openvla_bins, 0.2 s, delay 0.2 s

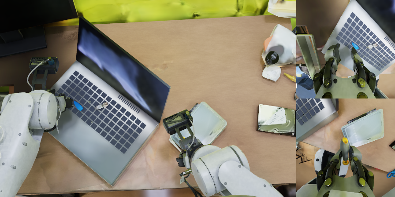R 108 142 986, -16 -2 99, 91 -39 14, 19. L -245 5 1033, 2 -9 100, 100 -1 -2, 31. Camera 1085, 0 -33 -94

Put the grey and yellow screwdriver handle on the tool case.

147 115 134 127 132 139 0 133 128 130 126 123 111 66
